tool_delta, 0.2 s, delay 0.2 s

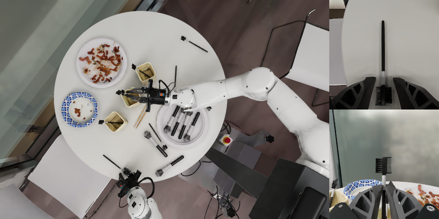R -163 945 126, -100 -4 9, 9 3 100, 3. L -211 1089 -249, -49 79 37, 61 1 79, 23. Camera 1112, 0 100 6, 100 0 0

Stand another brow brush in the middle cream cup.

R470503499499500500497 L496499514500500500490
